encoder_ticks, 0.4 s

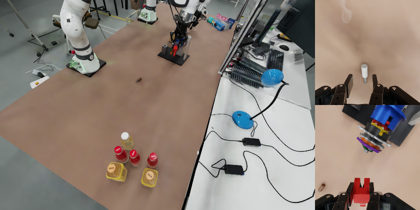R joints 50 37 -25 -76 9 101 -90, 583 -193 218, -10 -19 -98, 89 43 -17, 31. L joints -11 28 17 -117 -30 122 -24, 509 515 57, -26 -33 -91, 78 -63 0, 39. Camera 834 -1081 767, -20 53 -83, 89 44 6
2617,2464,1764,1178,2151,3192,1026,31,1921,2368,2240,718,1712,3438,1775,39

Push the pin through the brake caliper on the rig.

2627,2433,1813,1214,2120,3177,873,1,1921,2368,2240,718,1712,3438,1775,38
